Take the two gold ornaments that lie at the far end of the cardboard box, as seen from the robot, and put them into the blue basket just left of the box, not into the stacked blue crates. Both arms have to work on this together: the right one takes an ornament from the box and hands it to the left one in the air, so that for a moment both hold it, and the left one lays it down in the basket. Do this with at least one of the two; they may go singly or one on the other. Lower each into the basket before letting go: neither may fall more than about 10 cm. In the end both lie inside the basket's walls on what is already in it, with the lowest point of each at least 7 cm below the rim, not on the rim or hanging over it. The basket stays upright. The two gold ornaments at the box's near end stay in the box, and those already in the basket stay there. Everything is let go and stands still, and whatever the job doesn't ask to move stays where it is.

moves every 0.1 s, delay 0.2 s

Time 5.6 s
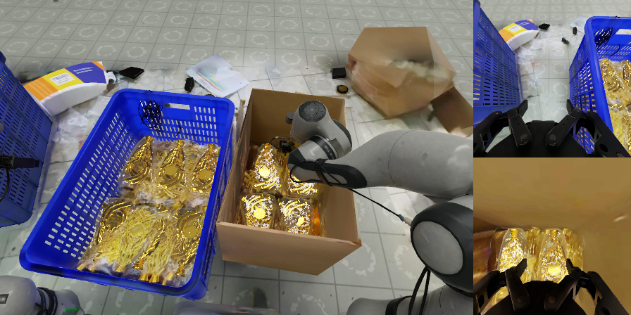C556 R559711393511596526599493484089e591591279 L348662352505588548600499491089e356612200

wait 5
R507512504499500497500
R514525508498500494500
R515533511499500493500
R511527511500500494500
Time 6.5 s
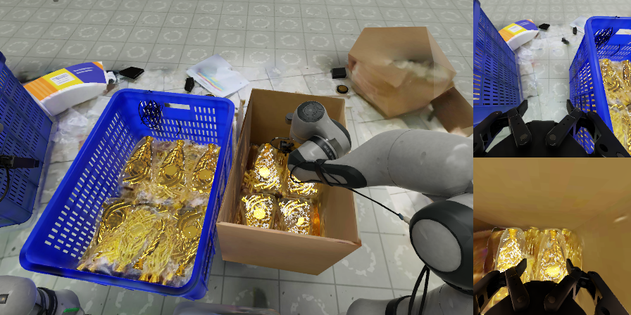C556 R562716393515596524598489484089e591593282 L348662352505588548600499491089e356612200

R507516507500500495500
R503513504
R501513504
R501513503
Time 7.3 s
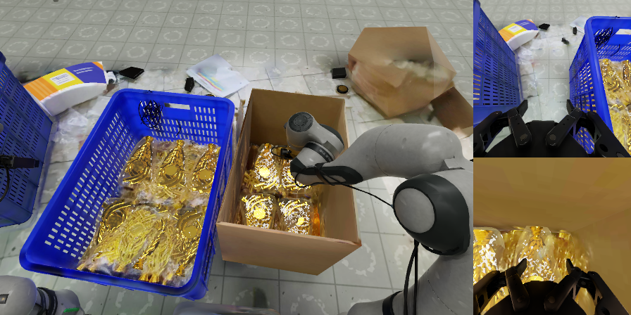C556 R566729397521595523597482485089e593599294 L348662352505588548600499491089e356612200

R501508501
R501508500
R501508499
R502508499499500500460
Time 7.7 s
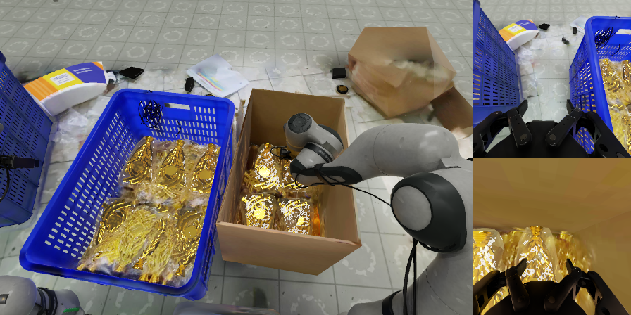C556 R565730398521595524597482485089e592600295 L348662352505588548600499491089e356612200

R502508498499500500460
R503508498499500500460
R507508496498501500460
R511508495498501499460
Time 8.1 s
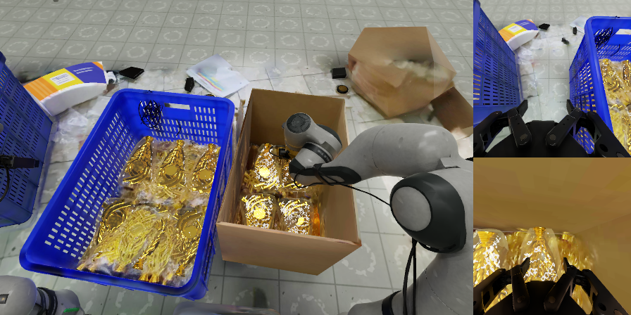C556 R563729399520595526598483485068e592600294 L348662352505588548600499491089e356612200

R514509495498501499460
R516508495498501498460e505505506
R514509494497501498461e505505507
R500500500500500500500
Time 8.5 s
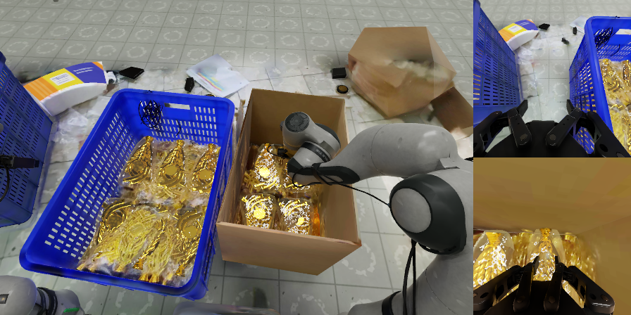C556 R563728399520594526597484484030e592600294 L348662352505588548600499491089e356612200

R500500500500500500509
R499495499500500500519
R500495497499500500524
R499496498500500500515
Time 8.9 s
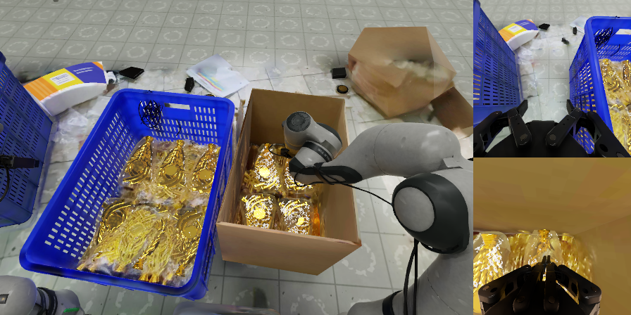C556 R564728399521594526597483484015e593600294 L348662352505588548600499491089e356612200

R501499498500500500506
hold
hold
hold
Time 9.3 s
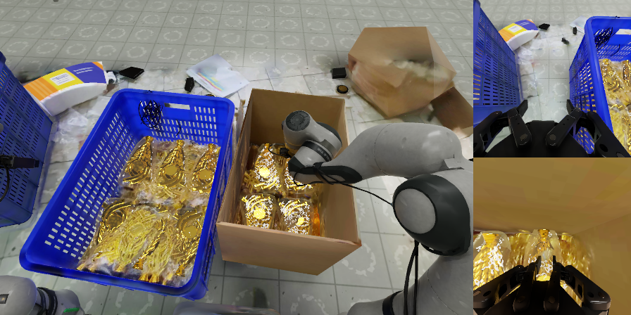C556 R563727399521594526597482484030e592599293 L348662352505588548600499491089e356612200

hold
hold
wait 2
R496495502502499502540
R493490505504499504540
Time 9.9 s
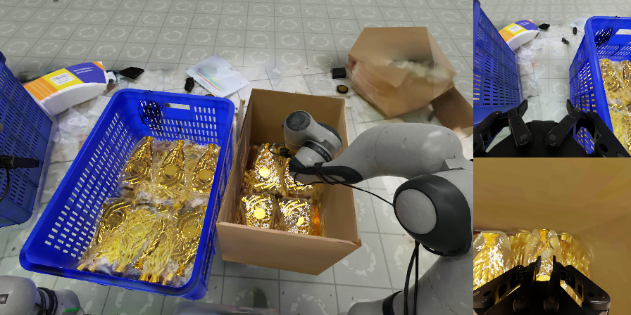C556 R563727399521594526597483484030e593599293 L348662352505588548600499491089e356612200

R494491504504499504540
R496497502503499502540
R497501501501499501539
R499501501501500500530
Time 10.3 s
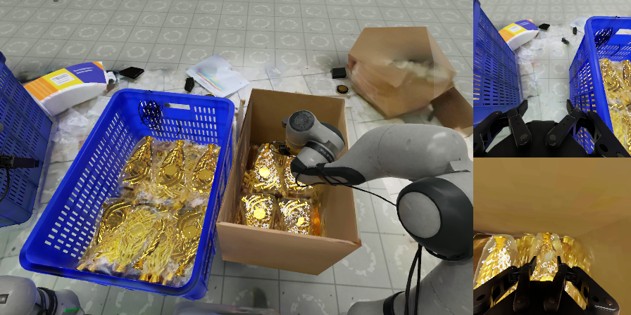C556 R561724400516594531598488485059e593598291 L348662352505588548600499491089e356612200

R501501501500500500521
R500501501500500500512
hold
hold
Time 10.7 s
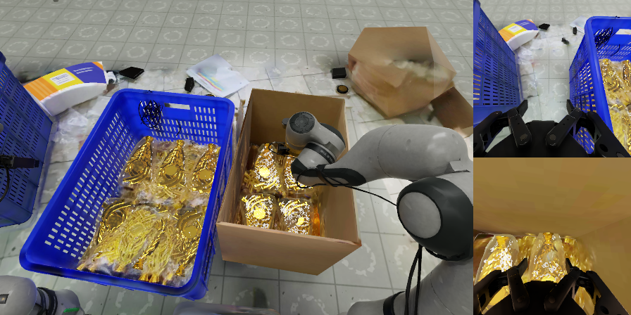C556 R561724400516594531598488485088e593598291 L348662352505588548600499491089e356612200

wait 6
R501507502
R501512503
R501515505
R500507503
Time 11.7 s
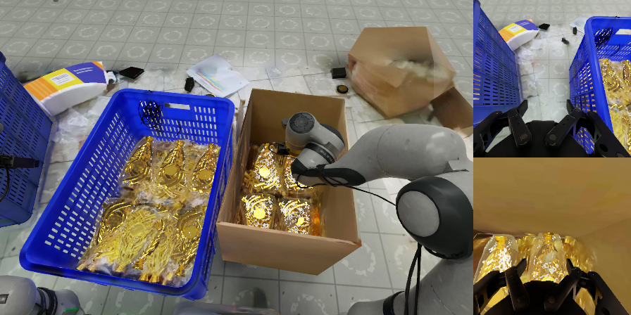C556 R561726401516594531598488485089e593599292 L348662352505588548600499491089e356612200

R501504502
R500504501
R501507502501499500500
R500508503
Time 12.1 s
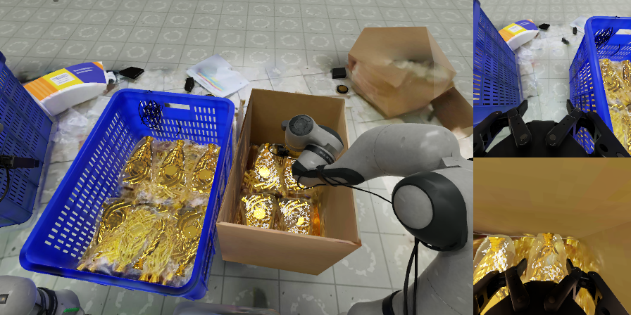C556 R561730402516594531598488485089e593601295 L348662352505588548600499491089e356612200

R501507503
R500505502
R500502501
hold
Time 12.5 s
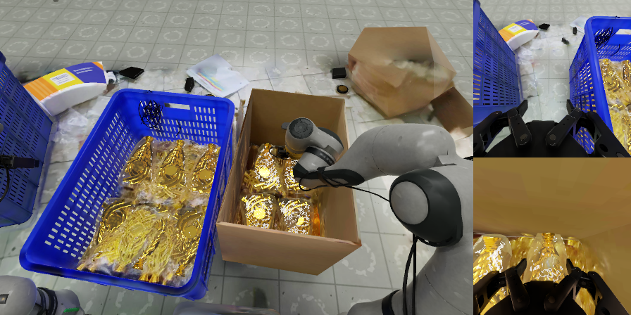C556 R562733403516593532598488486089e594602297 L348662352505588548600499491089e356612200

R500500500500500500460
R500501500500500500460
R500501500500500500460
R500500500500500500460
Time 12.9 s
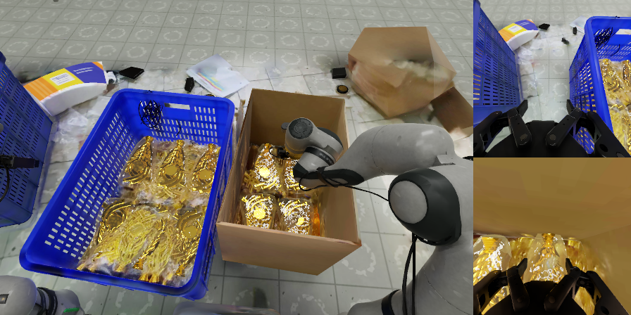C556 R562733403516593532598488486077e594603297 L348662352505588548600499491089e356612200

R500500500500500500460
R500500500500500500460
R494481497500499500460 L511478501496496498500
R489461494500497501490 L522457502492492495500
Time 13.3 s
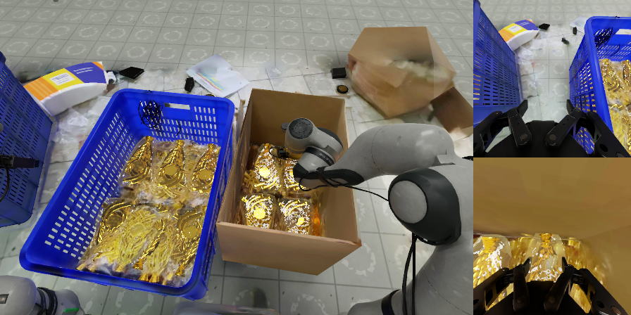C556 R562733403516593532598488486071e593601296 L348662352505588548600499491089e357611202

R486446490500497501490 L532452505490492495500
R488449487499497500490 L531467508491493495500
R489461490499497501490 L527486508493493495500
R490465492499497501490 L525489507493493495500
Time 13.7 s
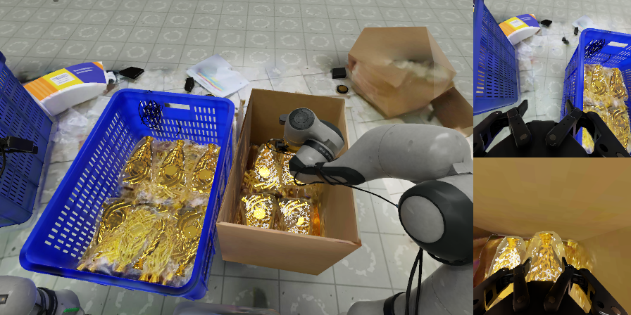C556 R556715401514593534599489490071e592596287 L358646353506592539600492503089e358605208

R493470493 L521492506493494496500
R492470492499498501490 L522495508494494496495
R491468492500497501490 L523498508494494496495
R493469493500497501490 L523499507494494496500
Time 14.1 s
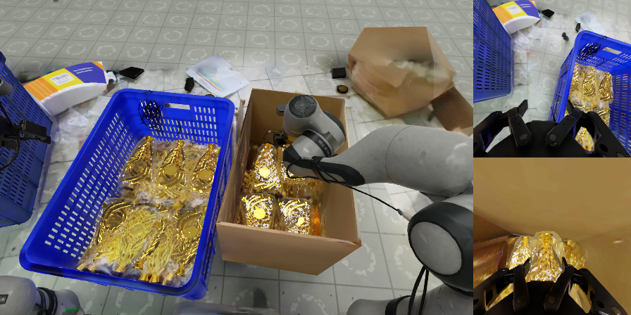C556 R553703399512593534599490493071e589591279 L367643355508595531598487512088e359599215

R492469492 L522499508494494497500
R491469492499498501490 L523498509494494496500
R492468494499497501490 L523499507495495497500
R492468493499497501490 L522499508494495496500
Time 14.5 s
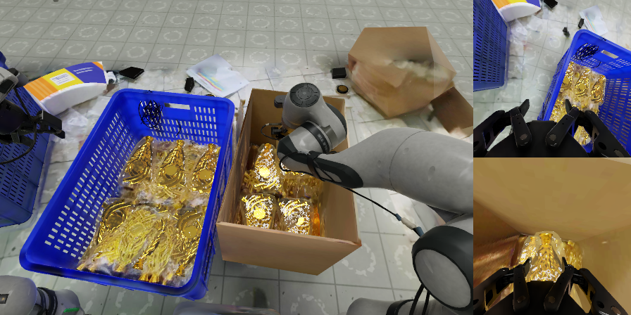C556 R548688397509593535600491497071e586588270 L378643358511597523596484523084e360594224

R491469493499497501490 L523499508494494496500
R491469493 L522499508494495496500
R491469492500498501490 L522498509495495497494
R490468493500497501490 L523498507494494497494
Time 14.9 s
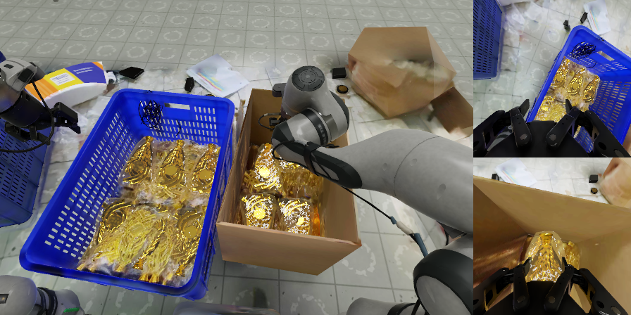C556 R545675395507593535600492500071e583586263 L387643361515598516593481531084e361590232

R491470493 L523499508494494497500
R487470492499497500490 L523500509494494496500
R483471492499497501490 L523499509494494496500
R483473492499497501490 L523498507494495497500
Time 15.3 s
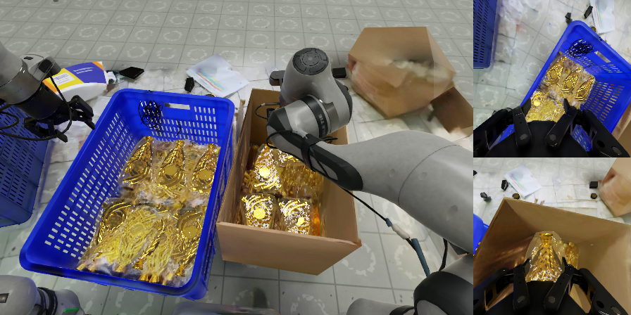C556 R540662393505593536600493504071e581586258 L396643364518598510589479541078e362588240

R483477492499496501490 L527498509494494496500
R481482493499495500490 L531498511493492495500
R480486493499490499490 L534499512491492494494
R481488493498485498490 L535498513491492495494
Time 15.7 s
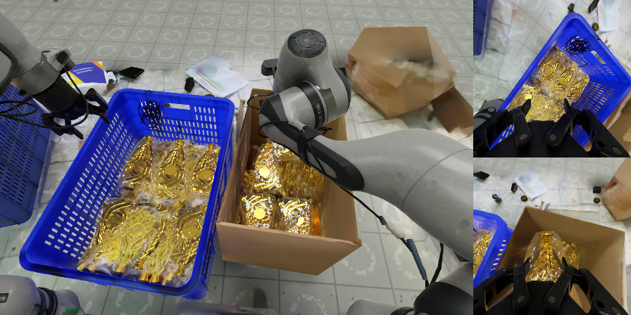C556 R533652390502593536599494509071e580585256 L408642367523597503583479551078e362586250

R481492494498484498490 L534498513491492495493
R481493495498484498490 L535497511492492495500
R478494494498483498490 L535498511492492494500
R478495494498483498490 L534498512492492494500
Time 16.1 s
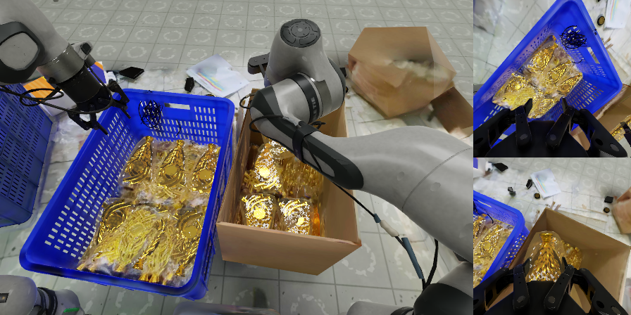C556 R525648388498594535594491531071e580586258 L422642371530595494575480563069e362585262

R477497494498484498490 L535499512491492495500
R475498493498484498490 L535498512491492495500
R475499493498483498490 L535498512492492495494
R475499494498483498490 L534497512492492494494
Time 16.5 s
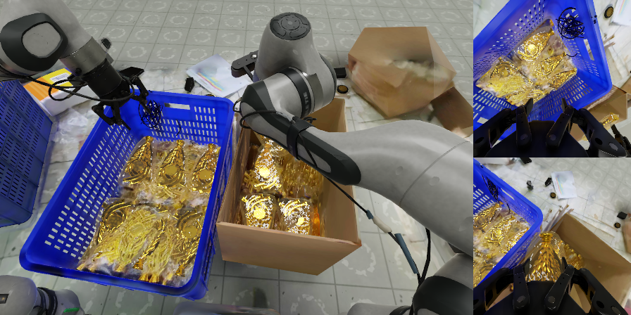C556 R515647386493595531584489553071e580586261 L437641375539591486565484574069e363586274

R475500495498484498490 L535498512492491494494
R474500495498484498490 L535499512492491495500
R475499495498484497490 L535499513492492495500
R476499494498484497490 L536497512492492495500
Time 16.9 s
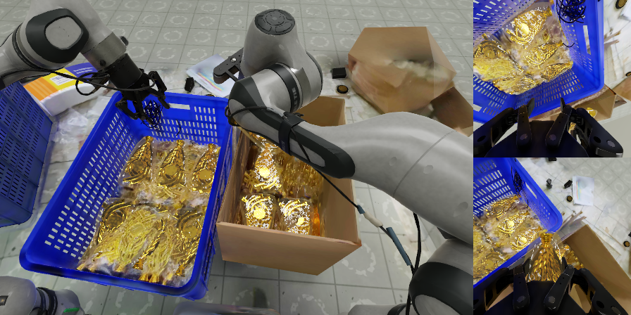C556 R504647384488596527568488572071e580588267 L450641379547586481554489583062e364588286

R485499496499490498490 L521498508495495496500
R488499497499492499490 L518499507496496497500
R488499496499490499490 L518497505495495497500
R483500495499490499490 L523499507495495497500
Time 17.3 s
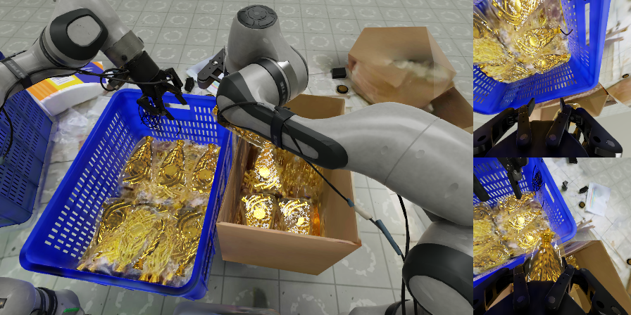C556 R497647383487596523555487583071e580590273 L461640382553582478547493588062e365591294

R491500498499494499490 L515501506497497498500
R493499498500495499490 L510499505498498498494
R493498498499494499490 L509498503498498498494
R492500497499495499490 L511500504497498498495
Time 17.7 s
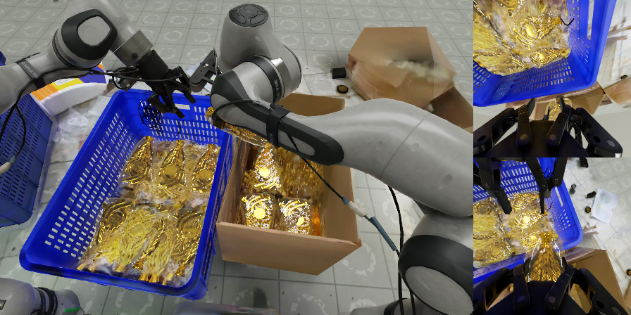C556 R493647382486597521546488588071e579591276 L467640384557579476542497591061e366593298

R493500498499496499490e495502503 L511500504498498499500
R495499499500496499490e495501501 L509499503498498499500
R494498497500496500490 L508499503499498499500
R495499498499496500490 L508500503498498499500
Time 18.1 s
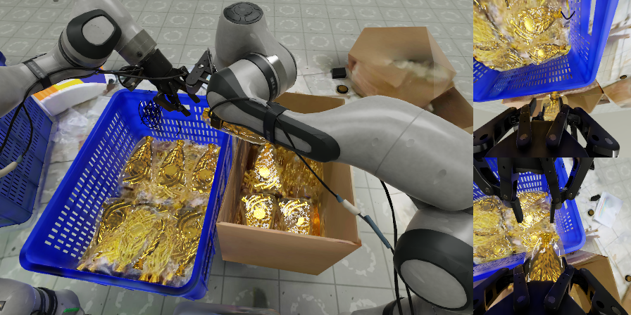C556 R490647382486597519540488591071e578592278 L471640385559577475539499592056e367595300

R496500499499497500490 L507500503498498499500
R496500498 L504500501
R499499498
R500499498
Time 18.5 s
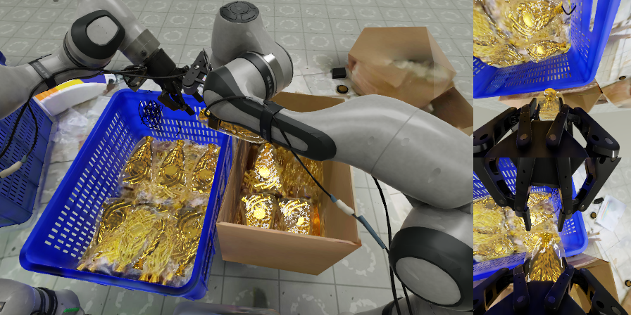C556 R488647382485597518536488592071e577592279 L473640386560576475537501593056e368595301

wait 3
L506506498
L510512497
L511515496
L508511498
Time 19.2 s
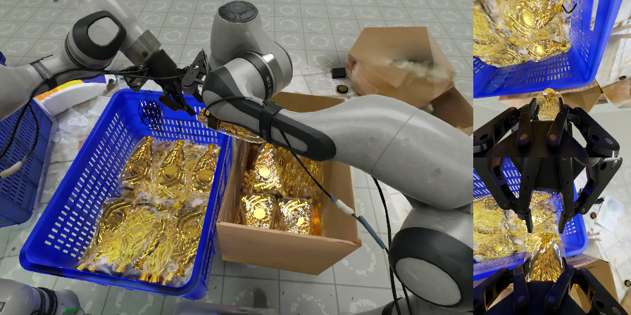C556 R488647381485597518536488592071e577592279 L475642385560576475537501593056e368595302

L505507499
L505506499501501499500
L505508499
L505507499
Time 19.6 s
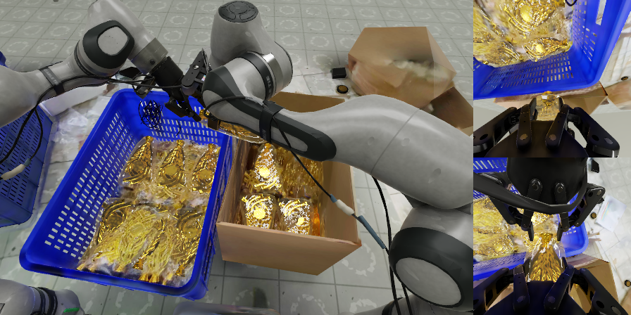C556 R488647381485597518536488593071e577592279 L478645384561576475538500593056e369596301

L505506499
L504504499
L501503500
hold
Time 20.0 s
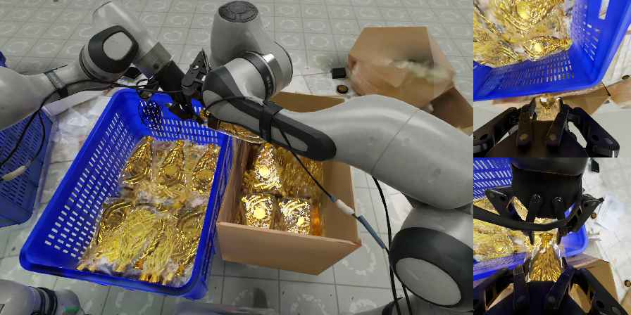C556 R488647381485597518536488593071e577592279 L480648383561575475538500593056e369596301

L500501500500500500460
L501502500500500500460
L501502500500500500460
L501501500500500500460
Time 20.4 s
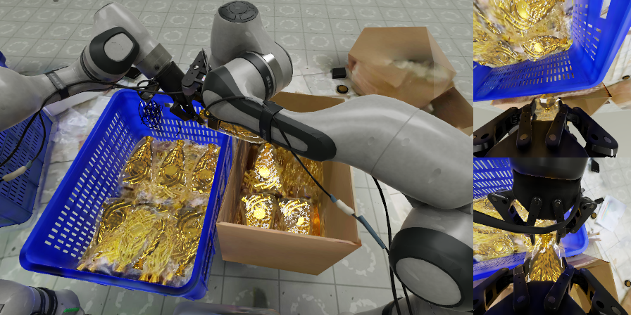C556 R488647381485597518536488593071e577592279 L480648383561575475538500593042e369596301

L500500500500500500469
L500500500500500500470
L500500500500500500470
R500499501500500500519 L500500500500500500470
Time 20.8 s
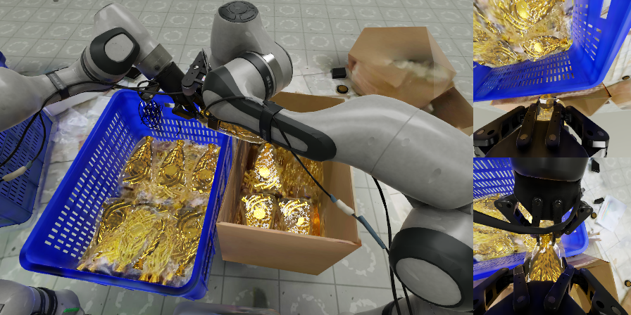C556 R488647381485597518536488593071e577592279 L480648383561575476538500593031e369596301

R500499501500500500519
R500498501500500500519
R500499500500500500512
R505486498
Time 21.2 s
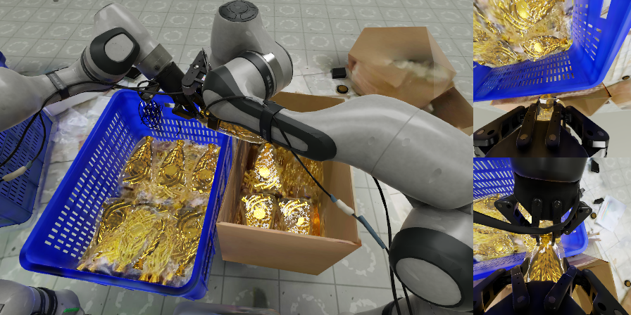C556 R488646381485597518536488592086e577592279 L480648383561575476538500593031e369596301

R510472497
R515462496
R509478497
R512494501499508501500
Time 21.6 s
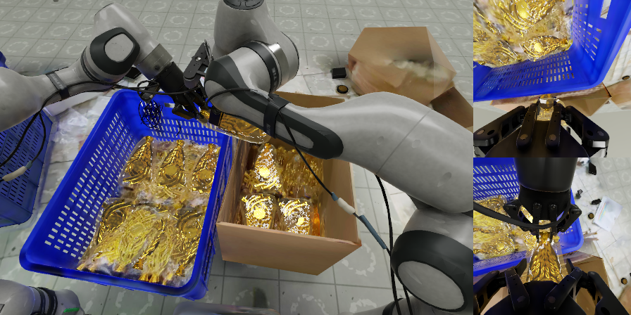C556 R491639381485597519536488592089e578592278 L480648383561575476538500593031e369596301

R519500504499516503500
R529497505499519504500 L487501494500507500490
R531498503499519504500 L474501487501514500490
R529503505499519503500 L464499485500517501490
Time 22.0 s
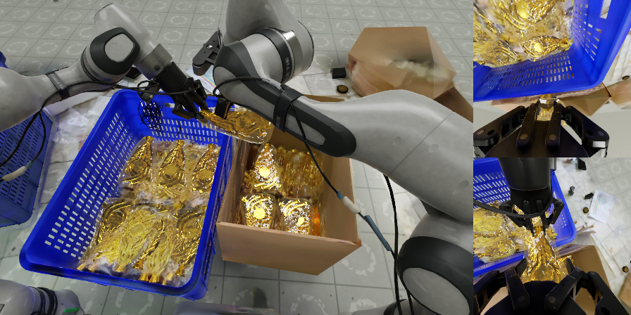C556 R500634382485597520553491584089e579590273 L479649382560576474541499591031e369596302

R529504506499519503500 L466497485501516501490
R529502505498519504500 L469499483501516502490
R530501505499519504500 L468501484501516501490
R529502505499519504500 L466500485501516501490
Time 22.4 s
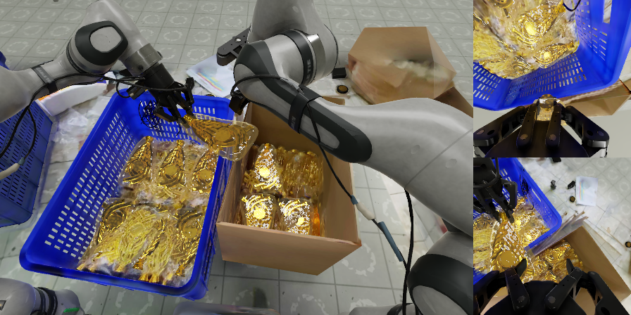C556 R512635384487597522575495565089e581587266 L465649376551576461562499579031e366595302

R526504504499519503500 L466499485501516501490
R524507504499519504500 L468499484502516501490
R523509505499519504500 L468499484501516501490
R521512505499519504500 L467500485501516502490
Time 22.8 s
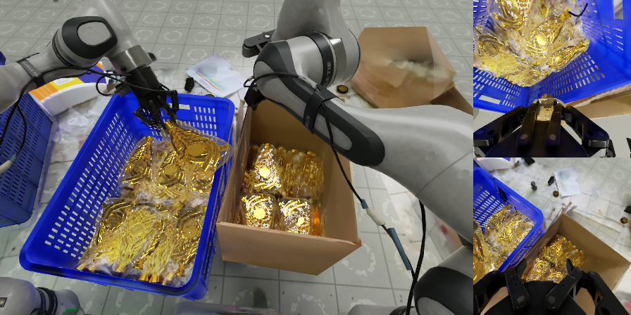C556 R524636386488596525591501541089e582586260 L451649370540578451579498562031e364595302

R518513505499519503500 L466501485501517502490
R516518505499516503500 L468503486502518501490
R516521505499515502500 L468506485502518501490
R515528506500510502500 L471512487501518502490
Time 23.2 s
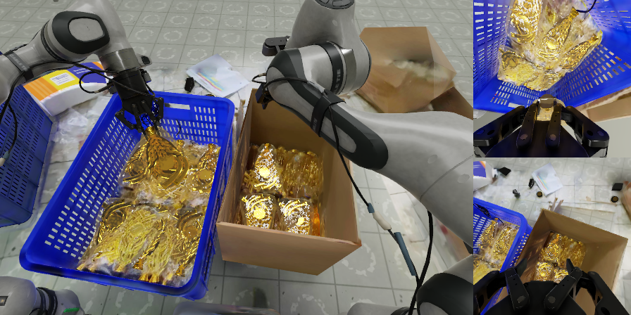C556 R532641387490596526599506516089e582585258 L438650365526579445592498540031e363594301

R511531506501506501500 L473515488501519502490
R508535506501504500500 L478521490502515501490
R504534505500504500500 L480525492502510501490
R500535506500504500500 L483530493503507500490
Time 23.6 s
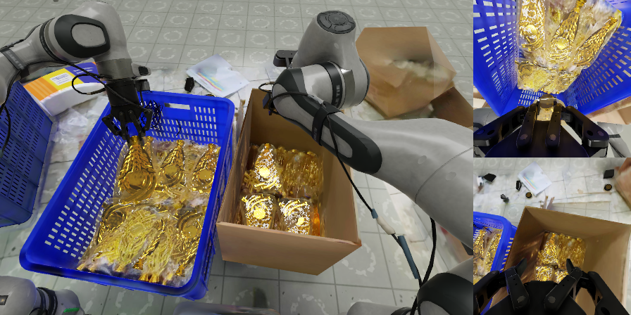C556 R538654390491596527600508504089e582585258 L427656360510580441599499515031e363594299

R499536506500504501500 L487532495503506500490
R498536505501504501500 L492535497503505500490
R497535505501503500500 L495535498502505500490
R496535505500503500500 L497535500502505500490
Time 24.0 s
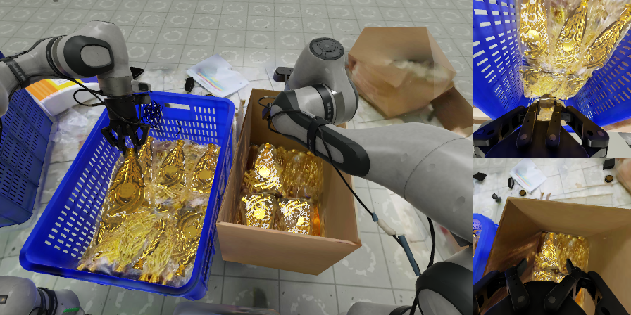C556 R538667391492596527600509499089e583586261 L422667358505582443600499507031e363592296

R496536505500504500500 L498534500502506501490
R497535506500504500500 L498535501502505501490
R496535505501503500500 L498535501502505500490
R495535505501503500500 L497535501502505500490
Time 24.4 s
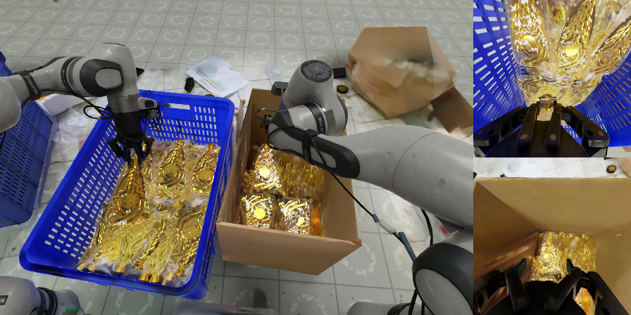C556 R537683393493596527599509493089e585588269 L421683358500584445600499498031e363593297

R497536505501503500500 L497535501502505500490
R497534504500503500500 L499533501502505500490
R497528505500503501500 L498528501502504500490
R498521504 L498521501502503501490
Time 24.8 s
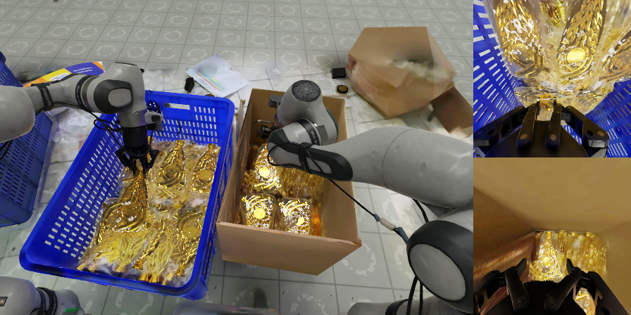C556 R535698395493596528599510489089e586590276 L420697358497585447600498491031e364594300

R498517503500502500500 L498516500501502501490
R498515502 L499514500501502500490
R498513502 L499513501
R498510502501501500500e495503505 L499510501501502500490
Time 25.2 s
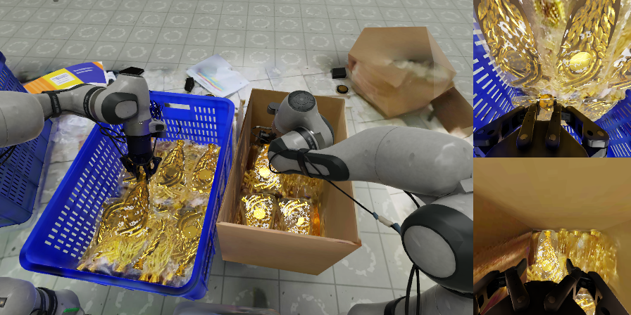C556 R535705396494596528598510486089e587592281 L420705358495586449599499488031e365595302

R499508502e495502503 L498507501
R498507501 L499507501
R499508501 L499508501501501500490
R500508502500501500500 L499509501
